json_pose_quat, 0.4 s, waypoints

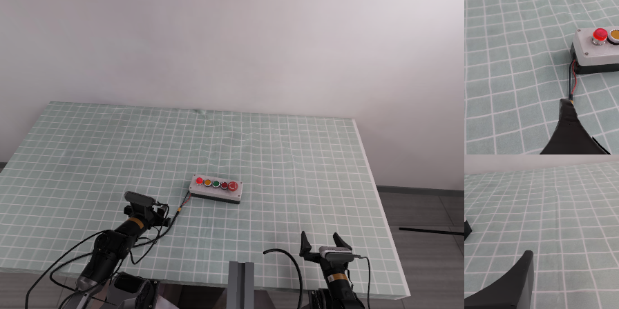R 175 -270 135, 95 9 -31, 6 -99 -10, 100. L 229 253 176, 74 -16 -65, -22 -97 -2, 41. Camera -84 8 935, 57 2 -82, 6 -100 2
{"right": {"position": [0.175, -0.270, 0.135], "rotation": [0.058, -0.810, 0.004, -0.584], "gripper": 0.100}, "left": {"position": [0.229, 0.253, 0.176], "rotation": [0.040, 0.902, -0.105, 0.416], "gripper": 0.041}}

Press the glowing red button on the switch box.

{"left": {"position": [0.278, 0.219, 0.180], "rotation": [0.048, 0.931, -0.138, 0.333], "gripper": 0.000}}
